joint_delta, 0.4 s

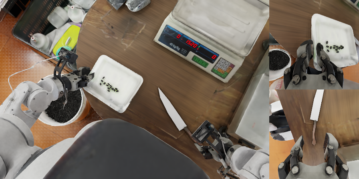R joints -70 -11 56 -125 -26 -34 50, 283 -207 106, 7 51 -86, 97 -23 -6, 60. L joints 132 -73 -104 -126 40 -7 -35, 276 276 51, 71 -31 -63, 1 -89 45, 10. Camera 184 16 991, 14 8 -99, 52 -85 0

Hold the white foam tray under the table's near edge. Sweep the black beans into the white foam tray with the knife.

R500500500500500500500501 L479502514525509499504490
